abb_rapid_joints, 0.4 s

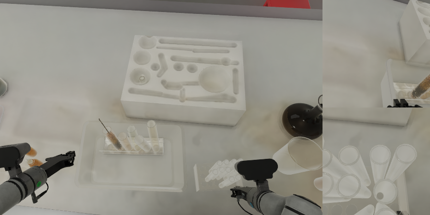R joints 21 82 -133 -124 -144 -82 237, 256 -210 78, 26 5 -96, 15 -99 -1, 2. L joints 25 -96 77 123 122 68 -187, 295 343 156, 61 -14 -78, 7 -97 22, 5. Camera 149 17 860, 44 7 -90, 11 -99 -2
T_ROB_R: MoveAbsJ [20.7,82.3,-132.8,-123.9,-144.4,-81.9,236.9], vmax, fine, tool0;
T_ROB_R: g_MoveTo 2.4;
T_ROB_L: MoveAbsJ [24.6,-96.0,76.8,123.0,122.1,67.7,-187.5], vmax, fine, tool0;
T_ROB_L: g_MoveTo 5.1;

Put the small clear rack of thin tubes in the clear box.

T_ROB_R: MoveAbsJ [32.4,81.9,-122.0,-129.0,-131.4,-96.9,243.3], vmax, fine, tool0;
T_ROB_R: g_MoveTo 0.0;
T_ROB_L: g_MoveTo 4.5;
